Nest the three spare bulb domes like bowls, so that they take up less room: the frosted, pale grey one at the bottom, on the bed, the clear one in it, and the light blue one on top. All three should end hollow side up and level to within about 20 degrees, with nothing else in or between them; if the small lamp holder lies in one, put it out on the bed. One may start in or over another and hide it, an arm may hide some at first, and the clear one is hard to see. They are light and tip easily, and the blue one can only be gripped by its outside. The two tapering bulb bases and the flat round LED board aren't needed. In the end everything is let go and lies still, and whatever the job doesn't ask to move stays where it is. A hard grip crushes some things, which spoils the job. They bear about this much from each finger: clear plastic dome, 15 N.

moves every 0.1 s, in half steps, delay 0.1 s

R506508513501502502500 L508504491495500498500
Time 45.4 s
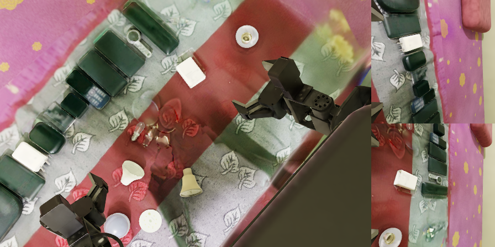C580 R532715315437560550563502578107e622634241 L434715257454559566582500557107e506648157

R513514525503504503500 L516508484492500494500
R522524545505506502493e509510545 L524510473486500490494e481488470
R528530556506506504493e512514559 L532514464481500488494e476484466
R527528554506504504494 L533510467482502489500
R526530552504506505493 L536512469483500487495
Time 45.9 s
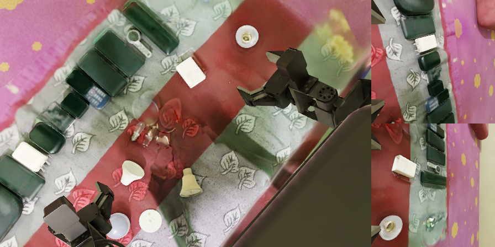C580 R537720324437556554566501575100e623637249 L440718251459570558582501557102e503646152

R526532559506508504494 L534512465483500487500
R530534562506508504500e485522548 L531512462481500488500e486492484
R518522540503506503500e495512542 L521508476489500491500e480494486
R518524540504504501495 L525508474486500490495
R517530543506504504495 L536514462480500486495
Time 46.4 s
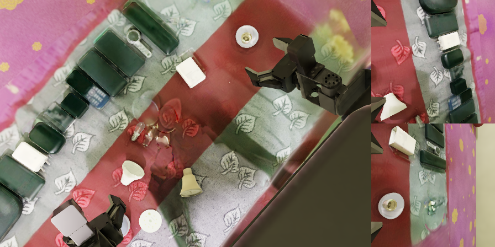C580 R543727336439551560570501571093e619641257 L448722243467582547582500557097e502644149

R523532547506506504500 L533512466483500487500
R512518528 L515506482490500495500
R503510516e496504520 L516504484492498494500
R501508510e499502522 L521506480489498491500e491500499
R503508509501500502500 L519506481489500491500e487500498
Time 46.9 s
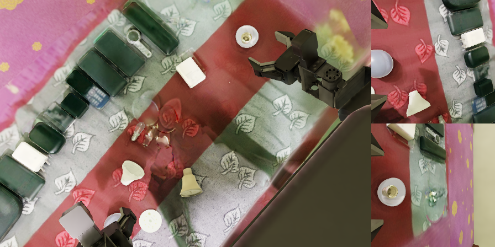C580 R547732344439548563572501569089e615645262 L455725235475590535582500558093e503645150

R503506508 L509504484492502494500
R501504508 L509502489494500496500
R500502506 L506502492
L507502496497500497495
L508502493495500498495
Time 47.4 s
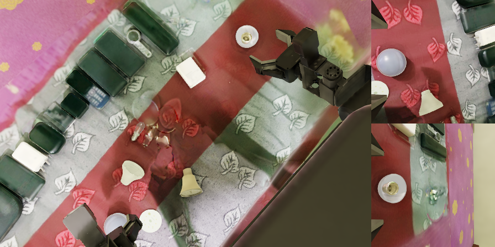C580 R548734345439548563572501569089e614645264 L458727231480594529582500557092e501645150

L507500496495498498500
Re506498513 L507500496
Re506496513 L505500496497500499500e485498494
L503502497e483498493
L497502499
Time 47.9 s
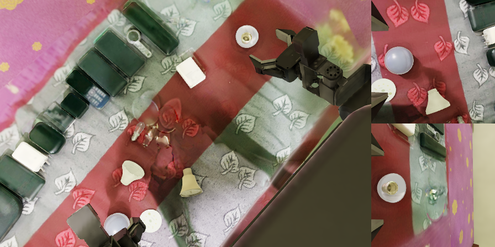C580 R548734345439548563573501569089e614645265 L460727230482595525582500558089e501645150

hold
hold
hold
hold
hold
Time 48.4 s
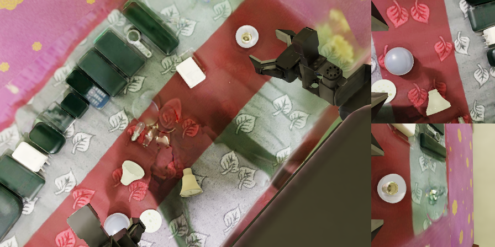C580 R548734345439548563573501569089e614645266 L460727230482595525582500558089e500645150

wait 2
R492504507502502499495 L497510503499500498500
R486508515502502499495 L494520506497500497500
R471514525500500500494 L490536514494500496495
R463520534498500501494 L489550518492500494495
R463520534499500503494 L491548518494500494494
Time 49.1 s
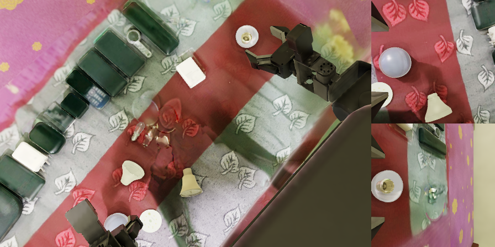C580 R545736350440548564573500568083e610647268 L458733231484596522582501558086e497647154

R467518528500500500494 L493540515496500495494
R478512516500500500494 L495526510497500499494e477506512
R484508508500500500494 L498516507500500500494e482500502
R494506500500498500494 L498508501500500500494
R495502498500498500494e501498510 L502502499500500500494
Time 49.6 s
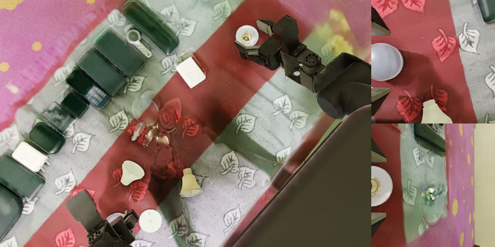C580 R539739355440547564573500568073e603650274 L457741234486597519582500558076e492650159

R497502497498500501494 L503500501500500500494
R497500499500500500494 L503500501500500500494
R497500499500500500494 L500500500500500500494
R497500499500498500494 L500500500500500500494
R497500499500500500494 L500500500500500500494
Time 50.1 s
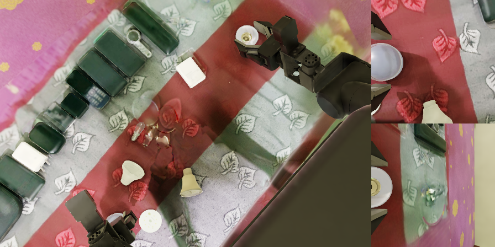C580 R539739355440548564573501568063e603650275 L457741234486597519582500558067e492650159

R500500500500500500494 L500500500500500500494
R499500498500500500494 L502500499500500500494
R499500498500500500494 L502500499500500500494
R499500498500500500495 L500500500500500500494
R502502499500500500507 L500500500500500500494
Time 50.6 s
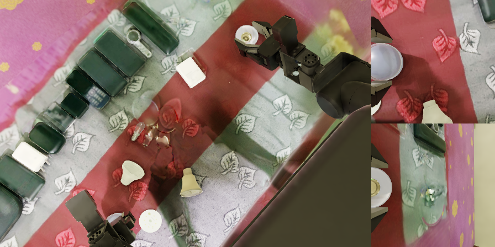C580 R539739355440547564573501568059e603650275 L457741234486597519582500558057e492650159

R502502499 L500500500500500500494
L500500500500500500495
L500500500500500500495
R500488500 L500488500500500500507
R500476500 L500476500
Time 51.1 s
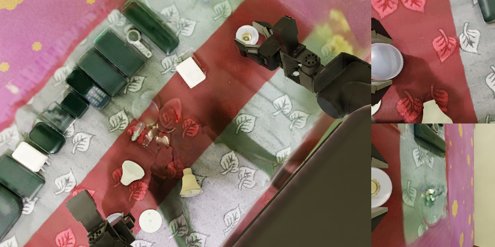C580 R539739355440547564573501568059e604649274 L457740234486597519582501558056e492650159

R504456501 L500456500
R507442502 L500442500
R504444501 L499446503
R504452501 L499454503e490496491
R504474499 L500476500e486496490
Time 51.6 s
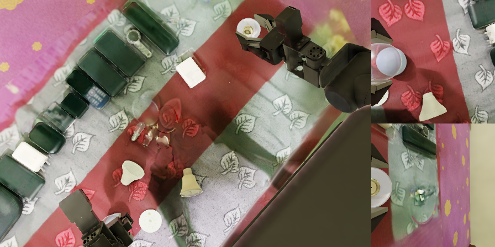C580 R538728355440547564573501568059e613645272 L457729234486597519582500558056e494649158

R504492501 L492494496
R506502500 L497500497
R505500502
R505500502
R505500502
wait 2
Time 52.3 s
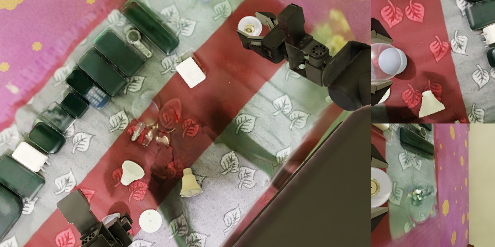C580 R539726355440547564573501568059e615644272 L457727234486597519582500558056e493649157

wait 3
R500506500
R500512500497500499500
R496526499495500498500
R493532498
R493526498497500499500
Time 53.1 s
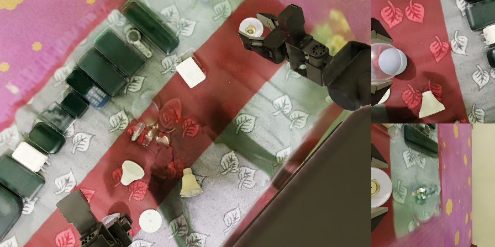C580 R540729355441549563573501568059e614645272 L457727234486597519582500558056e493649157

R493520498497500497500
R492518501
R493518498
R493514498497500499500
R493512498
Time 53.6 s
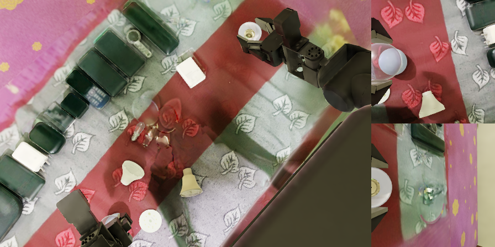C580 R540735355442552562573501568059e611647274 L457727234486597519582500558056e493649157

R492506501
R493508498
R493510498500498500500
R493510498
R491504499516482480500
